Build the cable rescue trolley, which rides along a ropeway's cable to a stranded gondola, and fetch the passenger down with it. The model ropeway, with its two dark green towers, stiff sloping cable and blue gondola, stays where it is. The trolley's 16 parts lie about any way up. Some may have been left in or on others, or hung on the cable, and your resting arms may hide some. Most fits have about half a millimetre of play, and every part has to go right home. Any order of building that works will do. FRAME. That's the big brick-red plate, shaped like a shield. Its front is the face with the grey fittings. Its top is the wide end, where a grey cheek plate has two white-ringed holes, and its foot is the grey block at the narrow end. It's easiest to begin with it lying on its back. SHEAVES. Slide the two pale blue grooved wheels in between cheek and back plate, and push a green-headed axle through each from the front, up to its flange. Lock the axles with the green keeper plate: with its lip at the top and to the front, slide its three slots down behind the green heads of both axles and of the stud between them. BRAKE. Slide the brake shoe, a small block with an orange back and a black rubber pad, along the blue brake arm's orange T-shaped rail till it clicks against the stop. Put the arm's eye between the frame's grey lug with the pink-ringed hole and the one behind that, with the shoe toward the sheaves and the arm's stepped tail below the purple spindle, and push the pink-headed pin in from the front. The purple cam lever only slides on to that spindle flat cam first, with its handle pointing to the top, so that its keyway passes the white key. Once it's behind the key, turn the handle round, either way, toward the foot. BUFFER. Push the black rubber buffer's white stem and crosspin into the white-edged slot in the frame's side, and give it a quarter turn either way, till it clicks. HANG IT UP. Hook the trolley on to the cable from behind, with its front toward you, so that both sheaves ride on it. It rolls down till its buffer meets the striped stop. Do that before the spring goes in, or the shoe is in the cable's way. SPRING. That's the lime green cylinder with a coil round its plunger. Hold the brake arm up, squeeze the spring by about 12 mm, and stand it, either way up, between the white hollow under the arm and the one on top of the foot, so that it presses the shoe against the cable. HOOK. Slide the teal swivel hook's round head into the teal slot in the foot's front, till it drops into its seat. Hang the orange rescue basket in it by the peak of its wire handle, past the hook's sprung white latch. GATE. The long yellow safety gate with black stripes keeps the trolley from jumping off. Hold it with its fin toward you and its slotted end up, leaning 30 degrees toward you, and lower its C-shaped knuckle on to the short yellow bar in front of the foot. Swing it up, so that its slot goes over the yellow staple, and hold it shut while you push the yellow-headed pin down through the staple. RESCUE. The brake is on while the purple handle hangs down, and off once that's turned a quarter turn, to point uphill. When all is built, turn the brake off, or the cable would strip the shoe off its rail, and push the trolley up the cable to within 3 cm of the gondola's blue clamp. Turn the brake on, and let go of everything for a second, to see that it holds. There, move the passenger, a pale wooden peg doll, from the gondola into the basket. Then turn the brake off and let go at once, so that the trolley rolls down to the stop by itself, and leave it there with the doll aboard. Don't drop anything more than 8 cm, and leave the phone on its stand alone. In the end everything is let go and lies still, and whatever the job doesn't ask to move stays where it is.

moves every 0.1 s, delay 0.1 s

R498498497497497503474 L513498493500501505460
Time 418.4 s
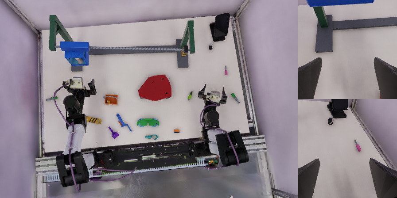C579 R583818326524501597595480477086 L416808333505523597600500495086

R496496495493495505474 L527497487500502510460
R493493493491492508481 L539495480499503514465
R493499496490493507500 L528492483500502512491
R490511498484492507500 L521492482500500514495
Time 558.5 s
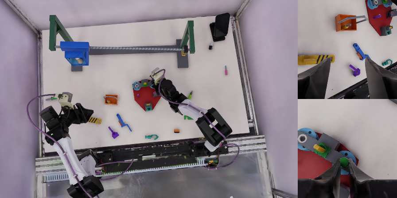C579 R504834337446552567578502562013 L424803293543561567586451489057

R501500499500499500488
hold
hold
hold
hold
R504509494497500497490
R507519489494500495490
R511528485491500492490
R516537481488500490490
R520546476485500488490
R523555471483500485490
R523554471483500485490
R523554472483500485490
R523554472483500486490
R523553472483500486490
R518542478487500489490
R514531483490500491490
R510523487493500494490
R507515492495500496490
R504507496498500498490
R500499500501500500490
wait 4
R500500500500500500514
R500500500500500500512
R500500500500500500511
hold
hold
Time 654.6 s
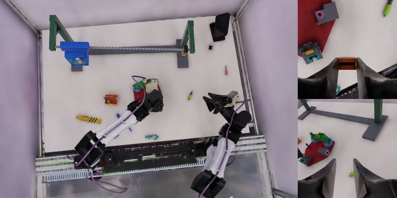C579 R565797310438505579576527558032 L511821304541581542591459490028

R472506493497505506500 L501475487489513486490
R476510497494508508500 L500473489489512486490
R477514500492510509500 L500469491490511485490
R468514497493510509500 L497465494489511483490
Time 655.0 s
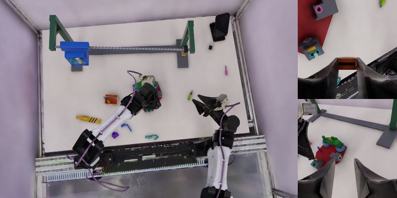C579 R550794306435500576573528563034 L508820303552582526586449490028

R479512499494510507500 L499466497492509485490
R484511504494514506500 L500465497492510485490
R485512507494516506500 L501465495491511485490
R473511502495513506500 L498465496489511483490
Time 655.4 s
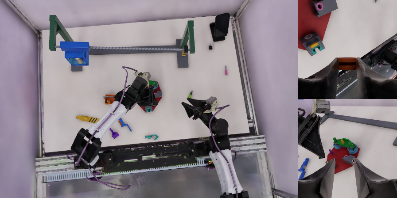C579 R539795303435499576571533562034 L505816304559579519581442492028

R484509505497512505500 L498472496491509486490
R488505511498516506500 L497477495489510487490
R486500511500517508500 L498479493487511486490
R471497503501512509500 L497475495486512484490
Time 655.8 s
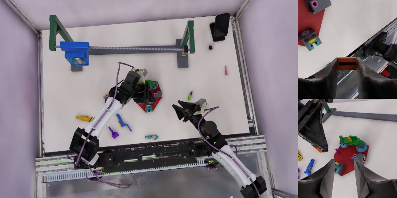C579 R529798301437502577572537558034 L502811306566574511575434493028

R480496503502511509500 L497477495489509486490
R484491507503513510500 L497476494488510486490
R482485506504513513500 L498474492488511485490
R473484500503510514500 L497472495487511484490
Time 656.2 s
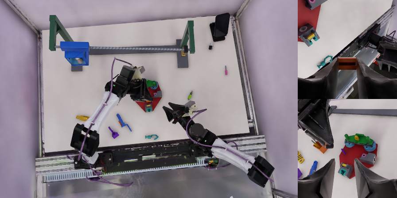C579 R517800299440501580574539555034 L499808307573568500568427496028

R478486501502509512500 L496476495488509486490
R483477504503509514500 L496476493489508486490
R487468505504509516500 L498476491489508486490
R485469503504507515500 L499475492490507487490
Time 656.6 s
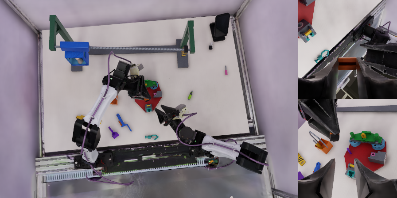C579 R508803297443501582576540552034 L497806308577563491563422499028

R486478502502506512500 L499476494491506487490
R490482502502505511500 L500478493492506488490
R493483502502504510500 L501478493493505489490
R494484502501503509500 L502479494493505489490
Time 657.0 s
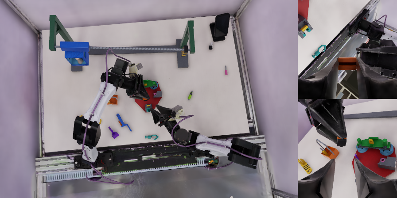C579 R503801297446498584576542550034 L495804308580559486560420501028

R494485501501503508500 L501479495493504489490
R492485500501502508500 L501479496493504489490
R492488500501502507500 L501480496493503490490
R495490501500502506500 L502480496495503490490
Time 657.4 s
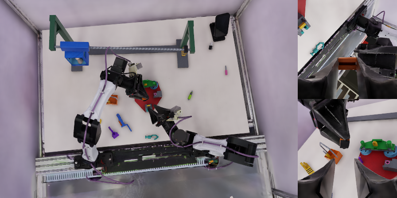C579 R501800297447496584575544549034 L495803308580557483558419502028

R499489502500502506500 L503481495495503491490
R501488501501502506500 L504481496496502491490
R501490501501501506500 L504481497496502491490
R501490501501501505500 L504482497496502492490
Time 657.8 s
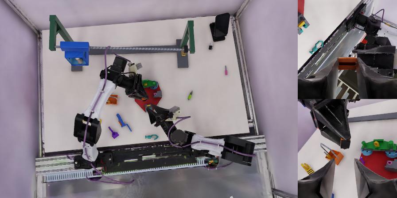C579 R500800297447496585575545549034 L494803308581556481557418503028

R501492501500501505500 L504484497497502492490
R501494501500501504500 L503488497497501494490
R501495501 L502492496497501495490
R500496500 L501495498498500497490
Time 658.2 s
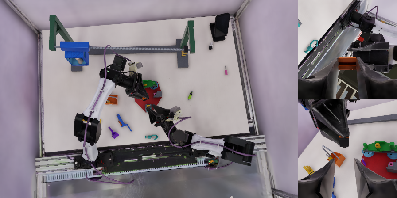C579 R500798297448493585574547548034 L495799307584550479552415504028

R500498500 L501498499
hold
hold
hold
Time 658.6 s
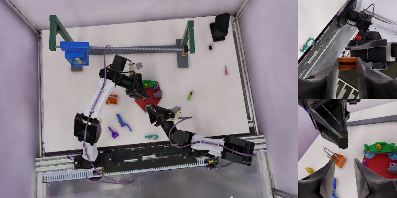C579 R500797297449493586573548548034 L495798307585548478551414505028

hold
hold
hold
hold
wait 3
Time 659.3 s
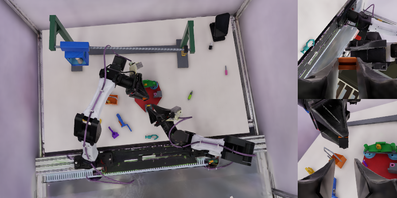C579 R500797297449493586573548548034 L495798307585548479550414505028

hold
hold
hold
R495499508499501499500
R491498515499503498500
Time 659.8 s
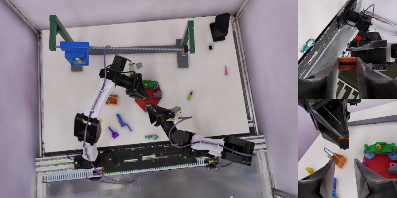C579 R500797297449493586573548548034 L495798307585548479550414505028

R489499520498504497500
R491506520498504496500
R494510516497503495500
R495510513498501496500
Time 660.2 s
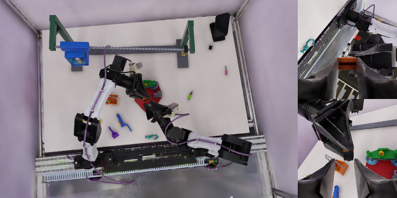C579 R496794302452492587574549545034 L495798307585548479550414505028

R495508511498500496500
R495508511499499497500
R494508509499499497500
R494509508499498497500
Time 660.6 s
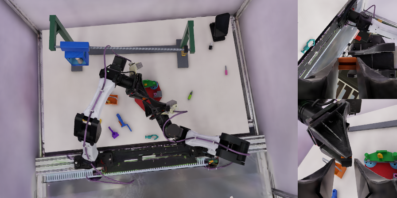C579 R495794305454494589576549543034 L495799307585549479551414505028

R494508508499498498500
R496507506
R497507504
R497506502
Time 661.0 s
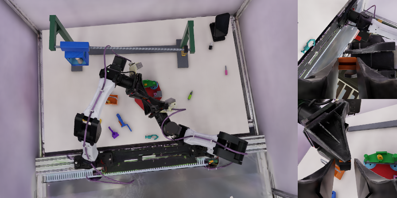C579 R494795307454495588576549543034 L495799307585549479551414505028

R498505502
R498505502
R498504502
R499502500
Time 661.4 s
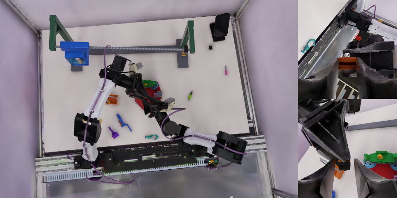C579 R494796307453495588576548543034 L495799307585549479551414505028

hold
hold
hold
hold
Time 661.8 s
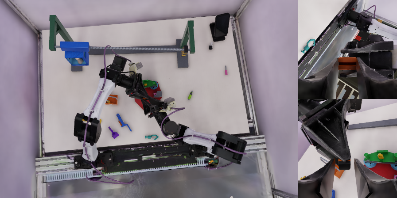C579 R494797307452496588576548544034 L495799307585549479551414505028

R501500500500501500466
R501500500500501500466
R501500500500501500479
R500499500500500500484
